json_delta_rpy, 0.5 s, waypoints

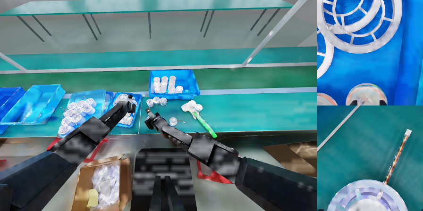R 464 89 61, 51 41 -76, 63 -78 0, 67. L 556 251 28, 25 -2 -97, -8 -100 0, 16. Base. Camera 215 24 692, 50 1 -87, -1 -100 -1

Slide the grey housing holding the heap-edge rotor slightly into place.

{"right": {"position": {"x": -0.7, "y": 1.7, "z": -3.2}, "rotation": {"roll": -0.1, "pitch": 0.2, "yaw": 0.0}, "grip": 0.68}, "left": {"rotation": {"roll": -0.1, "pitch": 0.1, "yaw": 0.0}}, "base": {"forward": -0.3, "left": 0.0, "turn_left": 0.0}}
